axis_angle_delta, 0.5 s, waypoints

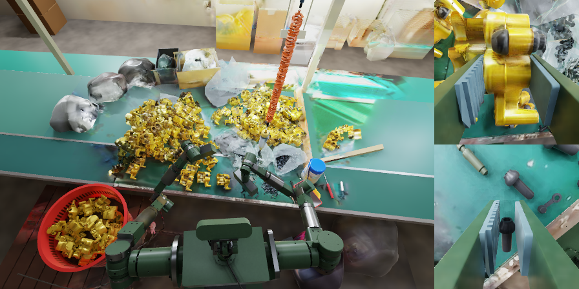R 404 -157 34, 5 -10 -99, -83 -56 1, 13. L 570 48 146, 28 -36 -89, 10 -91 40, 34. Camera -106 17 1305, 55 -1 -84, -5 -100 -1

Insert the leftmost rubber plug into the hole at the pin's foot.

right position: 0.6 3.2 4.7; rotation: -0.24 -0.32 0.92 20.1; gripper: 0.0
left position: 0.1 0.0 0.0; rotation: -0.07 0.99 0.13 0.1; gripper: 0.0
